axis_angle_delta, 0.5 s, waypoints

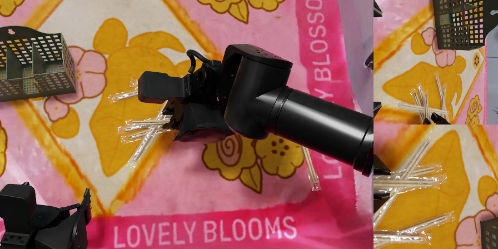R 498 25 29, -1 47 -89, 100 2 0, 23. L 354 229 93, 78 -13 -61, -13 -99 3, 105. Camera 206 -1 952, 29 -1 -96, -3 -100 0

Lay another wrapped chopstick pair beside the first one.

right position: 0.0 0.1 -0.4; rotation: 0.19 0.91 -0.36 0.3; gripper: 0.0
